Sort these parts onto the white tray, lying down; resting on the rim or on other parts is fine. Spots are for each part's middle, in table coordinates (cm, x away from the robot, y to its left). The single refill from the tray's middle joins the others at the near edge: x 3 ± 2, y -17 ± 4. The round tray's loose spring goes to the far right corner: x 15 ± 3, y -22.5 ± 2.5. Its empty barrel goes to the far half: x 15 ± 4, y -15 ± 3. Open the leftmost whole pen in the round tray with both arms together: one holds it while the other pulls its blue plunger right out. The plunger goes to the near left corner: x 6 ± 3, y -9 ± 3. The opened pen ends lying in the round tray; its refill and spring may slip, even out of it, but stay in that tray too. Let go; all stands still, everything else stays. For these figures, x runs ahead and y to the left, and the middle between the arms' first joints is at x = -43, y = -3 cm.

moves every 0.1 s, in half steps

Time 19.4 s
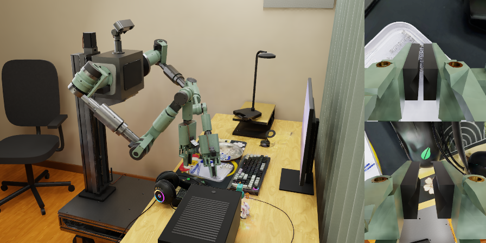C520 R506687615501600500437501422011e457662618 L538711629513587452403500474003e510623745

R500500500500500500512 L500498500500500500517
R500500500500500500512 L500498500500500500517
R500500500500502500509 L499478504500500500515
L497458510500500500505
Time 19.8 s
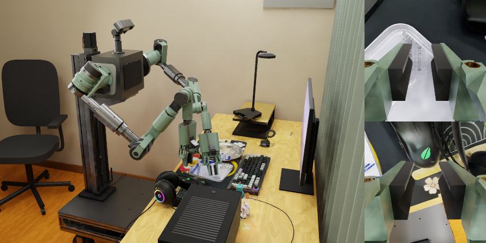C520 R506687615501600500437501423022e457662618 L538709630513586452403500474018e512623746

L499440545504494501500
L500430577508488504500e595452564
L508450605511480507500e589458570
L507474623516472509500
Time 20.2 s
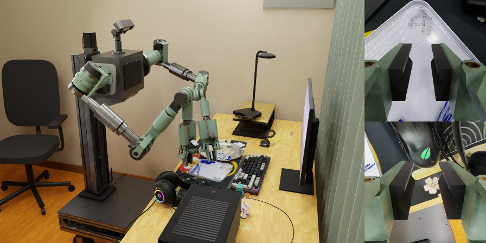C520 R506687615501600500437501423022e457662619 L537697647514590459408497462018e530614758

R512502517 L506488630519466512500
R525504534501504496500 L503492628521462516500
R544504559500508489500 L503498628523460517500
R559504577499510485500 L501502629523460517500e527514548
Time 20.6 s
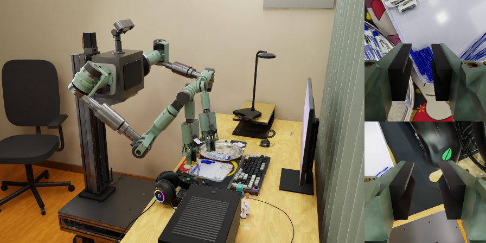C520 R511688621505600500433503426022e457662624 L537696671513596475421495439018e538612768

R562504584498510484500 L500512625521460518500e522528551
R562504584500512483500 L498526626521460518500
R564504584500514481500 L497538622521466516500
R562504586500514481500 L497546616517470513500
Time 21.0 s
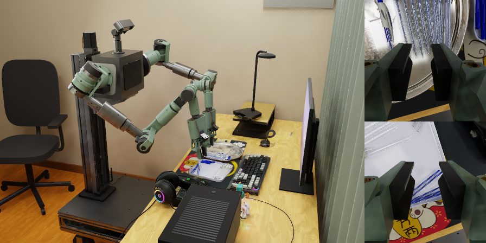C520 R526689640519598498426513434022e457661640 L537701700505600495444498417018e543619780

R562504586500512483500e499496534 L499538587512478509500
R562504584499510485500e505492520 L501528561508486506500e503532537
R548502564499506490500 L500514530503494503500e498522518
R536502549499504492500 L497506510
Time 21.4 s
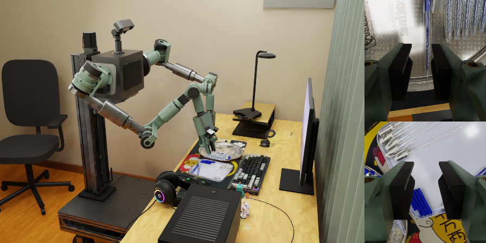C520 R537690656528596496423520439022e457660646 L537707711501600500452500412018e544624787

R520502527e506496498
R505500509e505498485
hold
hold
